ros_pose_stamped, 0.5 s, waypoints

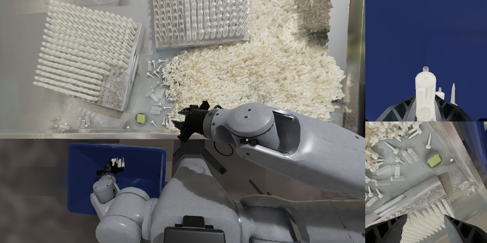R 287 54 282, 10 70 -71, -74 53 42, 36. L -17 516 -62, 19 40 -89, 2 -91 -41, 17. Camera 293 1 713, -5 8 -100, -1 -100 -7
right_pose: {position: {x: 0.2866, y: 0.0536, z: 0.2816}, orientation: {x: -0.356, y: 0.852, z: 0.329, w: 0.198}}
right_gripper: {position: 0.0355}
left_pose: {position: {x: -0.0172, y: 0.5160, z: -0.0615}, orientation: {x: -0.973, y: 0.009, z: -0.098, w: 0.209}}
left_gripper: {position: 0.0168}

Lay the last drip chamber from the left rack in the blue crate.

right_pose: {position: {x: 0.2867, y: 0.0536, z: 0.2817}, orientation: {x: -0.356, y: 0.852, z: 0.329, w: 0.198}}
right_gripper: {position: 0.0365}
left_pose: {position: {x: -0.0702, y: 0.4729, z: -0.1293}, orientation: {x: -0.986, y: 0.004, z: 0.017, w: 0.163}}
left_gripper: {position: 0.0000}
